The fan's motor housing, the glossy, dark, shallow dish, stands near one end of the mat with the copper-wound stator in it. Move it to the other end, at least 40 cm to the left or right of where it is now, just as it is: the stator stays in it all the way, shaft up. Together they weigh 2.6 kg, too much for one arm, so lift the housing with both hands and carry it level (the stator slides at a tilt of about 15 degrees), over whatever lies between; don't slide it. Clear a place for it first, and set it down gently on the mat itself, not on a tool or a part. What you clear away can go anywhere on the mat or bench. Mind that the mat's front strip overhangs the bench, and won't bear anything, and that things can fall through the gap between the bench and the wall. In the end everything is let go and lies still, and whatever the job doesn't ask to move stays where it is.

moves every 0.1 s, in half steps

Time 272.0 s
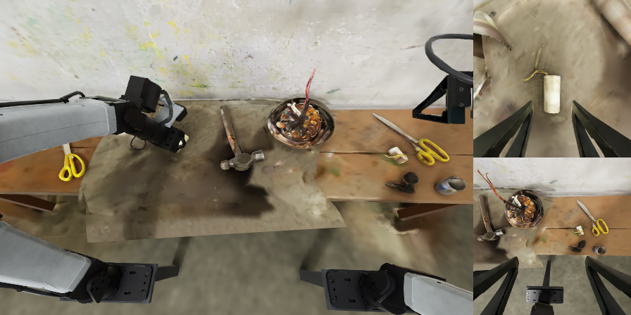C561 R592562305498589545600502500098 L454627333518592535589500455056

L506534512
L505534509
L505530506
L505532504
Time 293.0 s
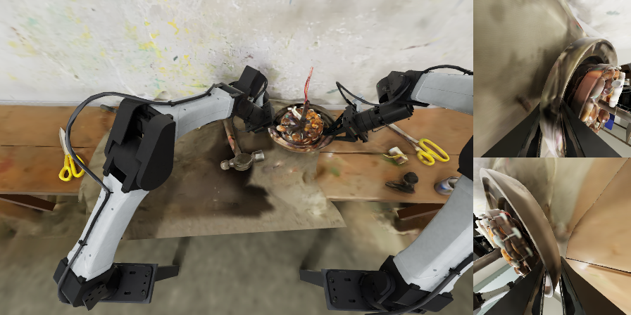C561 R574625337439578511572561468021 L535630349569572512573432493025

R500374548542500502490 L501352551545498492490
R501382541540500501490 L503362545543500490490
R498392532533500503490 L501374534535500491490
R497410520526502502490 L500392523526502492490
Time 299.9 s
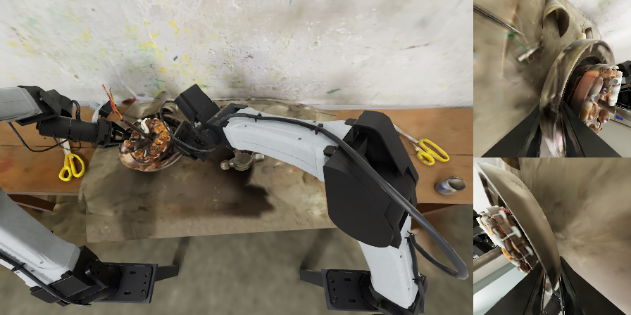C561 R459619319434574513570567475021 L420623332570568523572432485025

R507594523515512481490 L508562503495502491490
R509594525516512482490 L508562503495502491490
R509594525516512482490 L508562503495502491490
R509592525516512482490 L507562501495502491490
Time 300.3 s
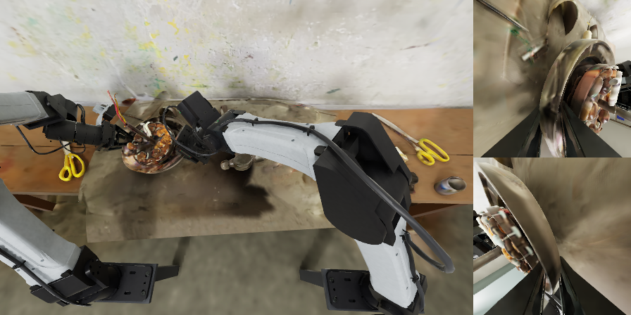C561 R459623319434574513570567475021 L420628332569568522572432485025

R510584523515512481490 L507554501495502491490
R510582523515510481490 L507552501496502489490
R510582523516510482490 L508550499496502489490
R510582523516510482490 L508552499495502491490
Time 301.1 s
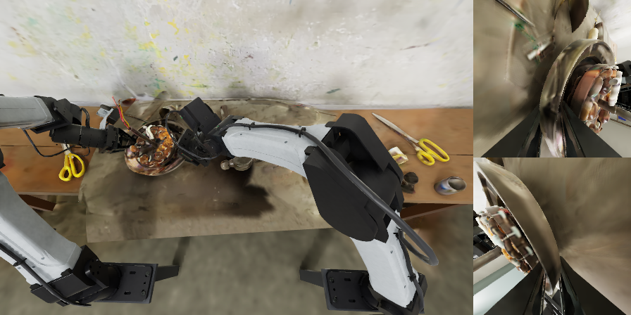C561 R459627319434574513570567475021 L420631332569568523572432484025

R511576521516510482490 L510546497493500489490
R511576521516510482490 L510546497493500489490
R511576521516510482490 L510546497493500489490
R511576521516510482490 L510546497493500489490
R512574520515510481490 L509546495493500489490
R515572517513510480490 L510546490489500491490
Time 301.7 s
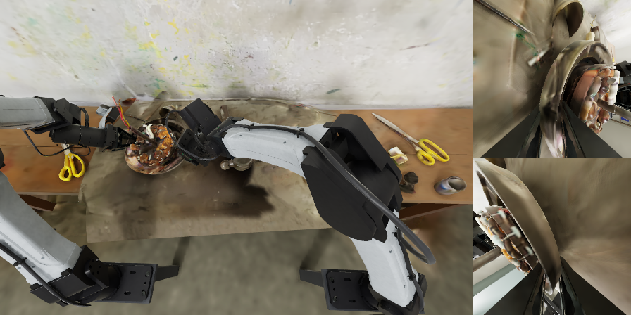C561 R458628320433573515569568475021 L420631334571566526571432480025

R516570515510510480490 L512546484485500493490
R519568512510510480490 L512546479481500495490
R519568512509508479490 L513548477477500497490
R519568512509508479490 L511548476477500497490
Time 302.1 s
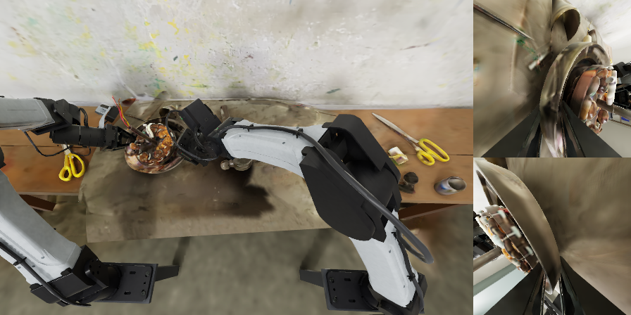C561 R458628320433573516569569476021 L420631335572564528570431479025

R520568510509508479490 L511548476477500497490
R520568510509508479490 L511548476477500497490
R514550508508506483519 L509536482483500499514
R509534507506504489519 L505524486488500499514
R516524505506504489516 L497516485488500499513
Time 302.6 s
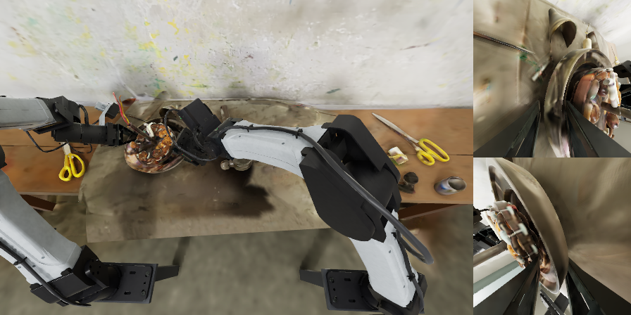C561 R456626320431570516567571477037 L419631339570564532571437469037

R534524501502506484500 L495508458469494491500
R553508501501508483500 L484492442460490486500
R567486499502508484500 L470478434455486486500
R578464495502508484500 L461464424452484483500
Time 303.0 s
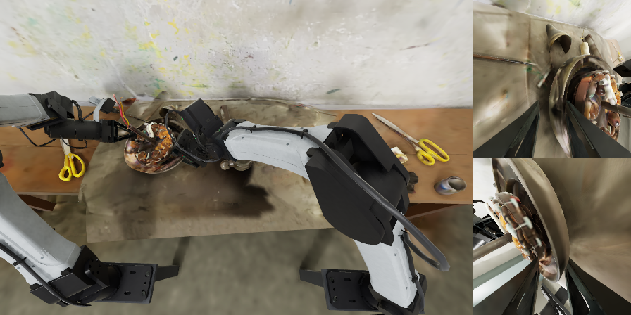C561 R457623317428568512565573478038 L414627342568563537573445459038

R581452494501510486500 L464456413451484482500
R580436489502510484500 L479440393448488479500
R582434480503512480500 L496424378444490477500
R585456465499514472500 L505416367441490475500
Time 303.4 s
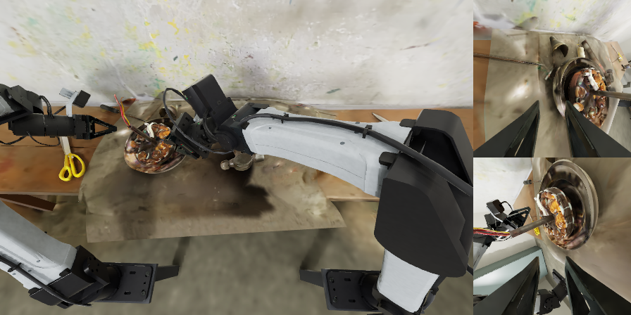C561 R460599314420558514556581485038 L404615338566563541575449458038

R594492454491518460500 L510414363440488473500
R591540462486518453500 L519436375438488472500
R581568467482520451500 L527458387438490469500
R575596482482520451500 L537486404436490468500
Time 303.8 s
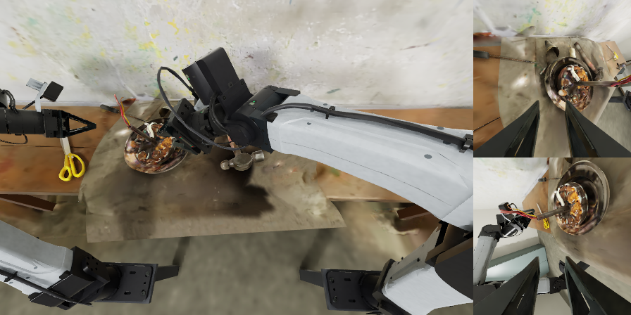C561 R463585308418555514554583487038 L401604331565564542576451457038

R572608495482522451500 L539500414436490468500
R569608503486522453500 L537504423438488469500
R566602506487522455500 L534504427439486471500
R563600506489522456500 L534504430442486470500
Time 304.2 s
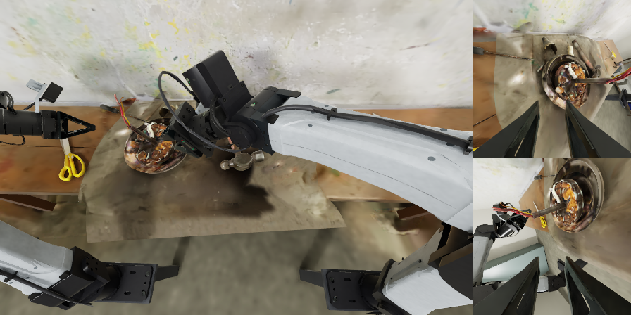C561 R464587307419558512556581485038 L402603329566564539575449458038

R562596508489522456500 L533504432442486470500
R559588508489520459500 L533504435445486470500
R551570509491518465500 L531502441448488472500
R542558508495514471500 L531500448457490474500
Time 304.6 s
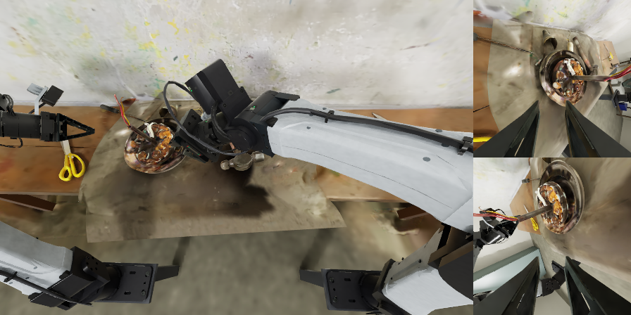C561 R467593306425565513562576481038 L402604326566566536575444464038

R535548507496512476500 L530498455463492476500
R526534505496508482500 L527498462470494479500
R518524504497506488500 L525498468477496484500
R507516501498502493500 L520500475483498486500
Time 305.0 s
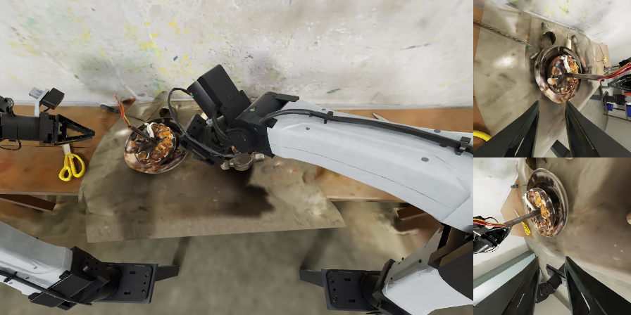C561 R472598307432572516568570477038 L404603323569565531572436474038

R502510501 L516500479487500490500
R497506500 L513500487491502493500
R497504500 L509502492495502496500
R497502500 L504502498
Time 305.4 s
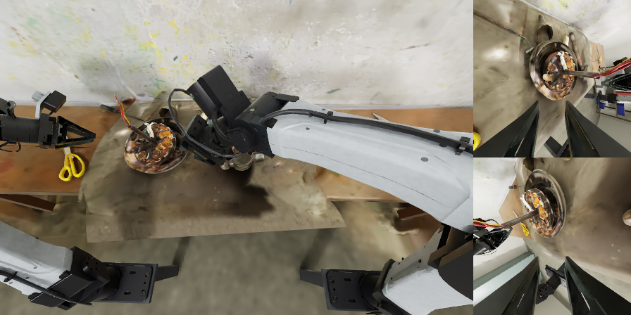C561 R472598307433572516569569476038 L405603321571564528570432478038

R497502500
hold
hold
hold
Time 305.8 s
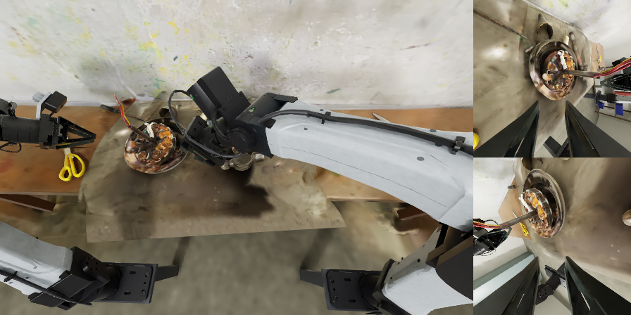C561 R472599307433573516569568476038 L406603320572564527570432478038

hold
R497496500
hold
hold
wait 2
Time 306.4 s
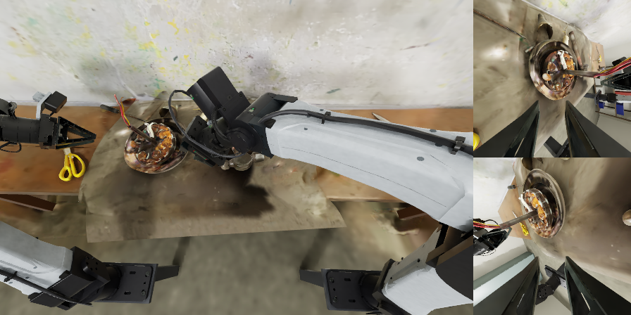C561 R472599307433573516569568476038 L406604320572564527570432477038

hold
hold
hold
hold
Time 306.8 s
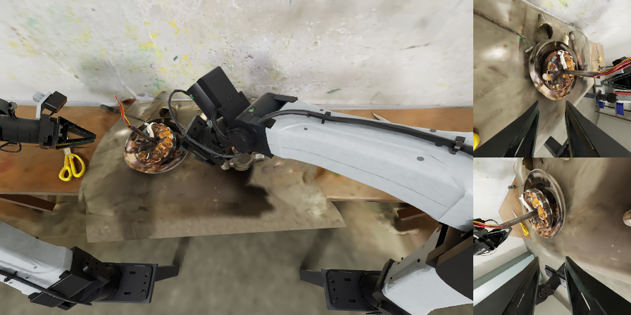C561 R472599307433573516569569476038 L406604320572564527570432477038

hold
hold
hold
hold
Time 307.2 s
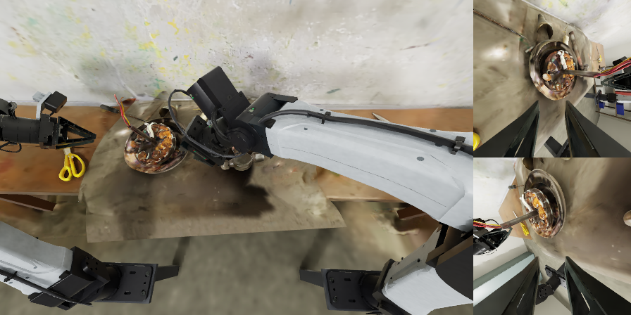C561 R472599307433572516569569476038 L406604321572564527570432477038

done
